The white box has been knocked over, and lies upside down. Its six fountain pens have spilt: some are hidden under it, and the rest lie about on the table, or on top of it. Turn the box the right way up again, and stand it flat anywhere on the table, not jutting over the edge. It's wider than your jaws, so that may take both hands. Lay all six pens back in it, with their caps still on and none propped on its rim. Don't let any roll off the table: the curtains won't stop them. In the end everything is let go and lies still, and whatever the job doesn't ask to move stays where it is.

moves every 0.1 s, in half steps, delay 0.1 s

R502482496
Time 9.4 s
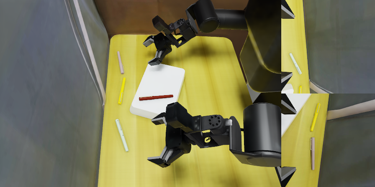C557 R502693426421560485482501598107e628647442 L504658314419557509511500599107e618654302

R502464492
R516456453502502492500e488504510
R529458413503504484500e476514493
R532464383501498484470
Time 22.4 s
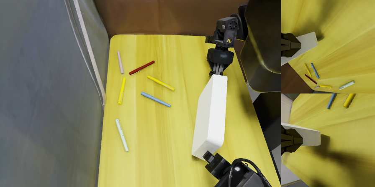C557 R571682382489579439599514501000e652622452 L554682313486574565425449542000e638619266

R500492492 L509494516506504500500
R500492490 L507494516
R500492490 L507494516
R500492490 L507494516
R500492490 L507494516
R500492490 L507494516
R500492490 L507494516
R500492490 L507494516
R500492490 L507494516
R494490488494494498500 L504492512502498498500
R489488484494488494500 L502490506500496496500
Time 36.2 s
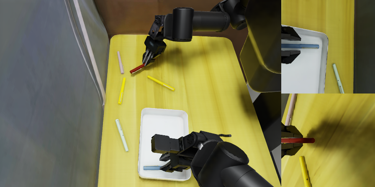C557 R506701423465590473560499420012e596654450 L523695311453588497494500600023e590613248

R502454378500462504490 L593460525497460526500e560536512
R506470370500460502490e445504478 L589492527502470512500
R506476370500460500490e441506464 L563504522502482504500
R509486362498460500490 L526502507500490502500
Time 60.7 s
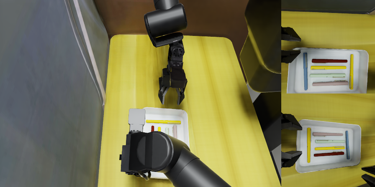C557 R528686363497591460400499505049e522591455 L498689310500598521600500496021e563606253

hold
hold
hold
hold
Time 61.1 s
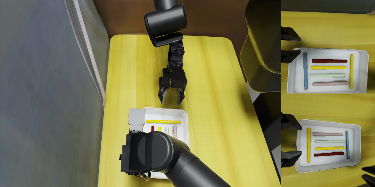C557 R528686363497591460400499505049e522591455 L498689310500598521600500496021e563606253

done
